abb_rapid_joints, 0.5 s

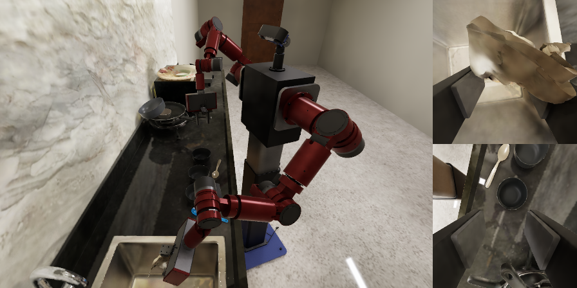R joints 37 94 136 88 145 -45 146, 323 -125 206, 3 21 -98, 100 0 3, 43. L joints -133 -79 101 -72 -27 88 18, 607 463 61, 40 -22 -89, -46 -89 2, 48. Camera 587 818 730, -28 -78 -56, -94 34 0
T_ROB_R: MoveAbsJ [37.2,93.7,135.9,87.8,145.2,-45.0,146.1], vmax, fine, tool0;
T_ROB_R: g_MoveTo 43.4;
T_ROB_L: MoveAbsJ [-132.7,-79.4,100.9,-72.5,-26.5,88.0,17.9], vmax, fine, tool0;
T_ROB_L: g_MoveTo 48.0;

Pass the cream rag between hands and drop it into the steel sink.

T_ROB_R: g_MoveTo 41.6;
T_ROB_L: MoveAbsJ [-138.6,-79.3,103.7,-54.7,-23.3,80.2,15.3], vmax, fine, tool0;
T_ROB_L: g_MoveTo 11.3;
